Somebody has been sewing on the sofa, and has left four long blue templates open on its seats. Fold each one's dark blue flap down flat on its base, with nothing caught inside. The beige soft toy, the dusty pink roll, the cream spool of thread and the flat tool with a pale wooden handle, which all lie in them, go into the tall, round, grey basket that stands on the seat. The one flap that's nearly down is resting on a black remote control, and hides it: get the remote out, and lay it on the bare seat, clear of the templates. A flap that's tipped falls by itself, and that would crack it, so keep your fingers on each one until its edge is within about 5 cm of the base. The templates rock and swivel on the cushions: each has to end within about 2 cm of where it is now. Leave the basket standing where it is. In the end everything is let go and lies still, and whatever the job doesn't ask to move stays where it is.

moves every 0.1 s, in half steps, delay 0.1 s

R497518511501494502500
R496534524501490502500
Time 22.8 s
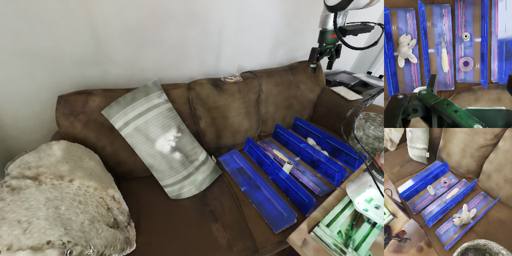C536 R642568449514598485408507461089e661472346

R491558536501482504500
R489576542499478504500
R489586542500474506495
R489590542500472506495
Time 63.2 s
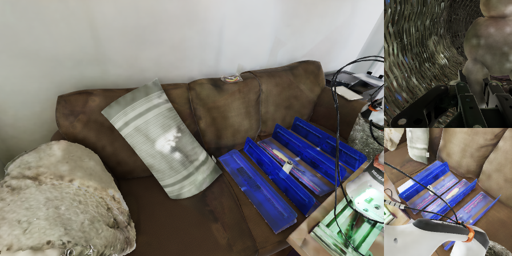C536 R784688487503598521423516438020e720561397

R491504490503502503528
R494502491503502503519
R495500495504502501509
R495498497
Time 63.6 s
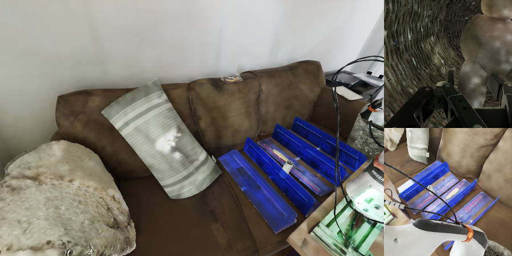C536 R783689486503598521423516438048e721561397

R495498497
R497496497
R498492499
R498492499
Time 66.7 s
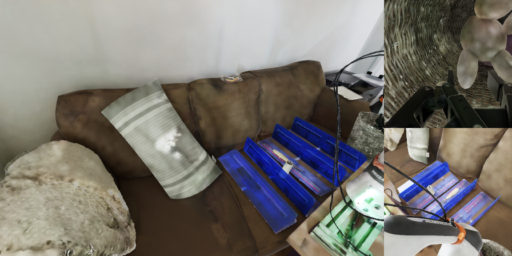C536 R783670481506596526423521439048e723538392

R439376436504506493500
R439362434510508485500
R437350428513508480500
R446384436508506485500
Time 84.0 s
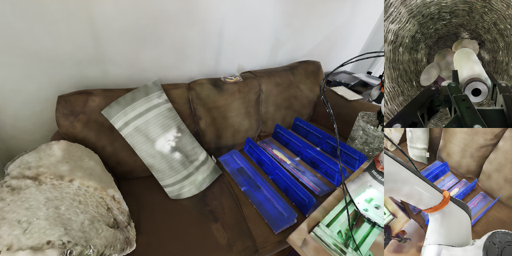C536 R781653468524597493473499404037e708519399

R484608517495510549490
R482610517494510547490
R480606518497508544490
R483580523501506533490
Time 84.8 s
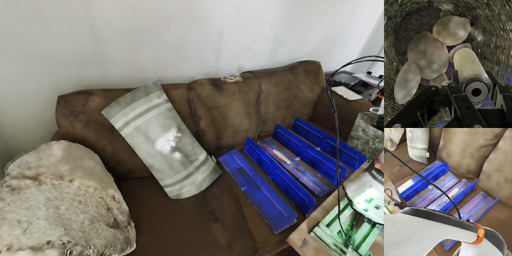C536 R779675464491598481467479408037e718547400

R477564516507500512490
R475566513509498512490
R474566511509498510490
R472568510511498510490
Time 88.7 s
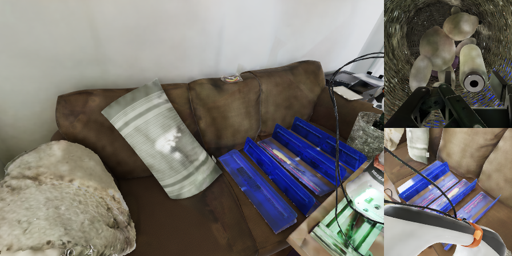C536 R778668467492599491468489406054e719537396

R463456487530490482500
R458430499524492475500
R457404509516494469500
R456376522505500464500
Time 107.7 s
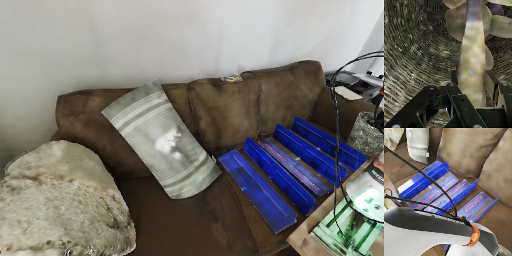C536 R784668485502597523400502498040e720540396

R499540504505502505490
R499538502505502505490
R501532504505502503490
R500524500
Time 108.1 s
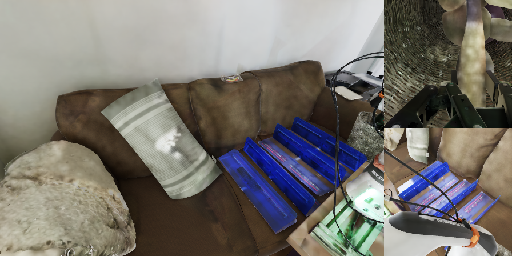C536 R783672485500597523400500498040e721543396

R497520497
R495516495
R495516495505502503518
R494514493505502503518
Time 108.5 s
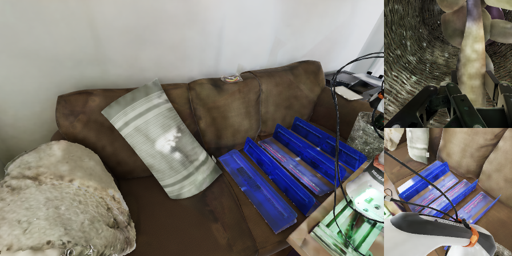C536 R783673485500597523400500498040e721544396

R497512495505502503518
R497512497505502503512
R497512497
R497512497
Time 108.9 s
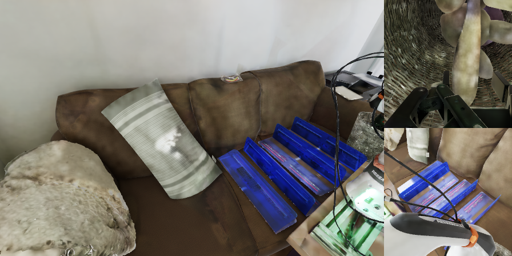C536 R783673484500597523400500499058e721544396

R499512496
R499510498
R500506500
hold
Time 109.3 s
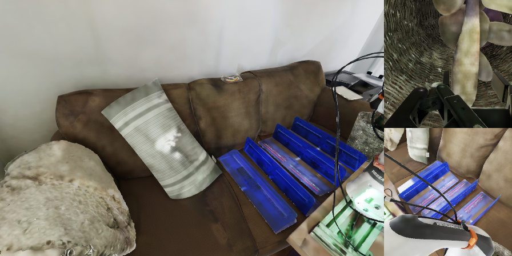C536 R782675484499597525400499499058e722544395

hold
hold
hold
hold
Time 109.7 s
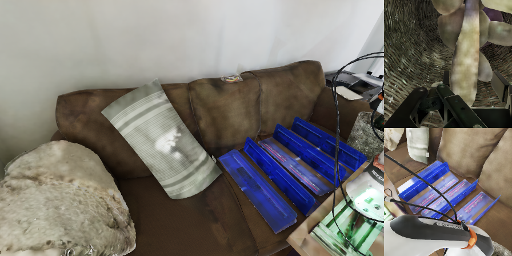C536 R782675484499597525400499499058e722544395

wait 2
R495480489
R487460476
R477424461500500494500
R467388447503500487500
R455368440504500476500
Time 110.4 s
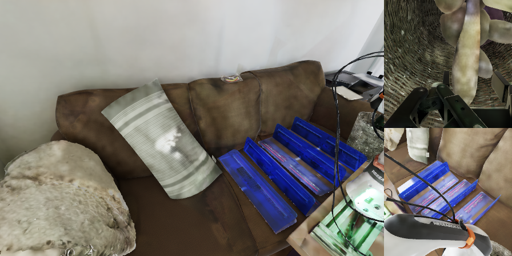C536 R783671483502596528400502500058e721539394

R443362434504500470500
R440366429503500466500
R439370425502502462500
R434370431502502462500
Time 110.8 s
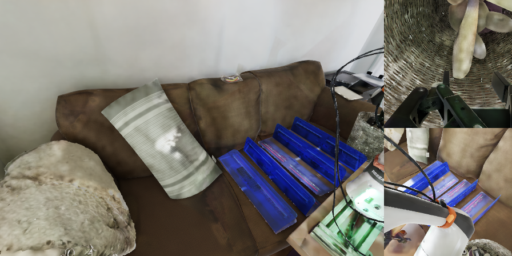C536 R779653480517593534402518500058e715521392

R429366436502502462500
R419376451499500473494
R411386462497498482494
R405406476494498493493
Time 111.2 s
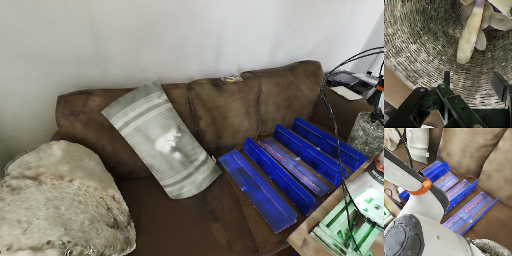C536 R772637474533587536407536499054e701505395

R401424485492498500500
R397450494488496507500
R393472502483496515500
R396490505479496516500
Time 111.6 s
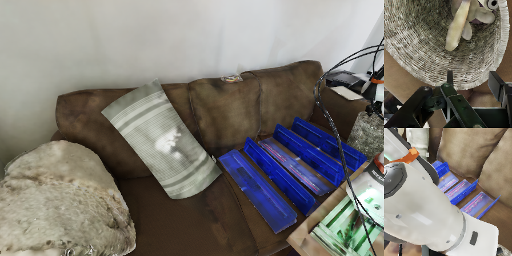C536 R758628474533588534408538493049e688496394

R400502506479496516500
R404512505479496514500
R406520504479496514500
R412524503476496511495
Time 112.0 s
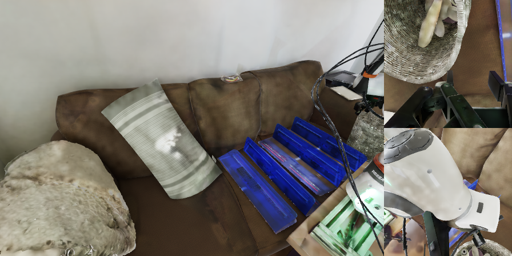C536 R743630477525593527406530486049e681493394

R414526504475496509495
R419528507475496507495
R422532511474496505500
R428538509474496503500
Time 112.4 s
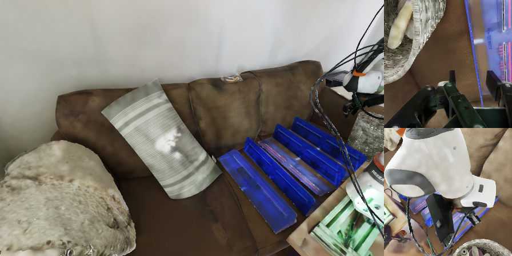C536 R728635477519597517405522479044e676494397

R432542510473496501500
R436546509475494498500
R437548511475494498500
R438550508474494497500
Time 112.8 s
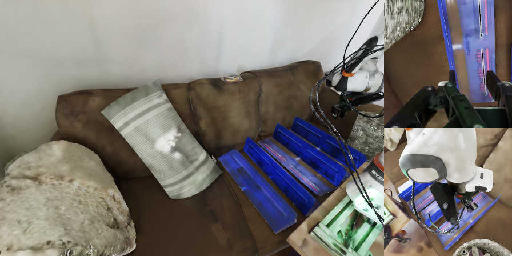C536 R715641478515599506405516472044e672496400

R438550508472496497500
R438550508472496497500
R439550510474496495500
R439552510474494495500
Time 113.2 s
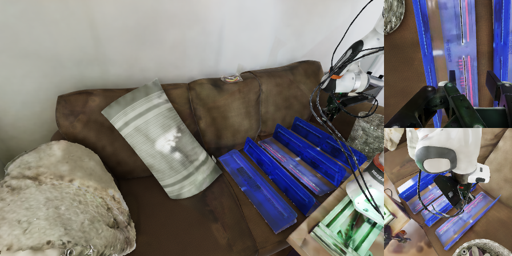C536 R704649478514599495406511467044e667500406

R440556508474494495500
R442558507476494494500
R446562506476496494500
R449566503478496494500
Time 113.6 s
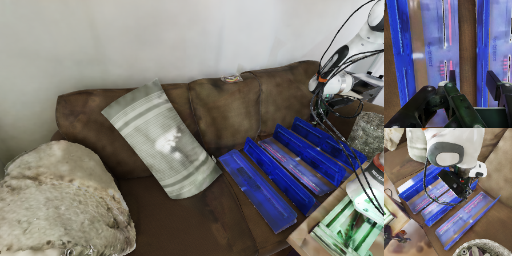C536 R692657477513598484408506461044e663507411

R457564501480496493500
R474548503484498494500
R485542500488500493500
R493536498490500492500
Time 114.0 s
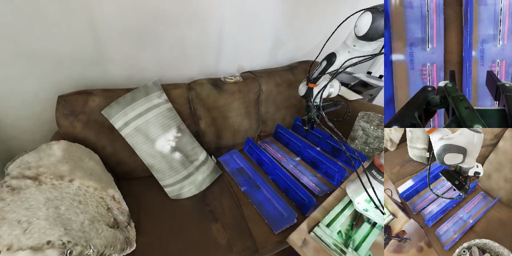C536 R684666476513596476409502458044e660514416

R497532495492500494500
R496528493492500494500
R497520497494502493500
R501514496494502493500
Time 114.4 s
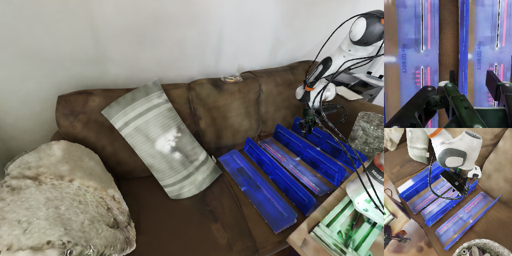C536 R682671475513595473410500457044e660518418

R503512495496502493500
R505512495496502493500
R504512493496502493500
R504512493498502492500
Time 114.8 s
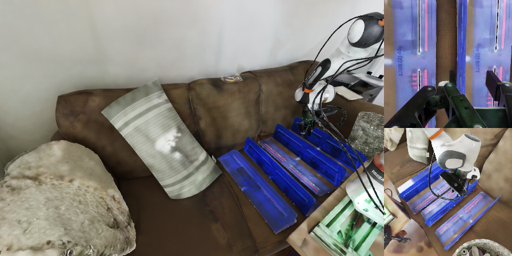C536 R682673473513595472410500457043e660519418

R505510495498502492500
R506506498500502492500
R504502501500502492500
R505500503500500492500
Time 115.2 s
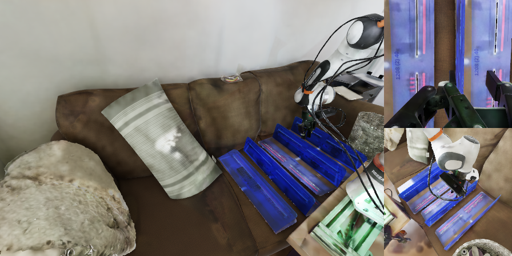C536 R682675472513595471410500457044e659520419

R505498505500500494500
R507498504500500494500
R505498505500502494500
R505500503
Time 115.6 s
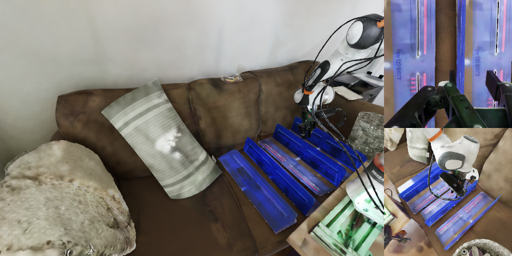C536 R682675472515594471410501457044e659520419

R503500503
R503500503
R504500501
R504500501
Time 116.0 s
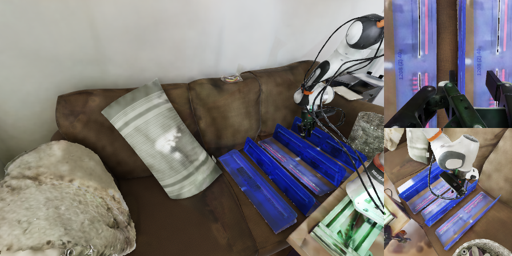C536 R682675472516594471409503458044e659520419

hold
hold
hold
hold
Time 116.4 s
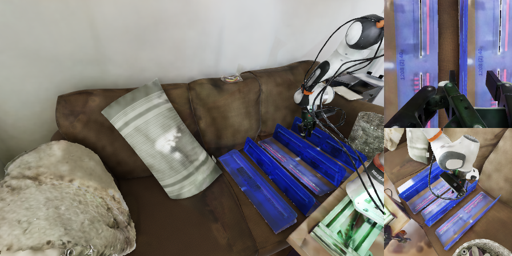C536 R682675472516594471409503458044e659521419

hold
R501512496
R505526495
R506542492
R508552492
R508558492
R510560491
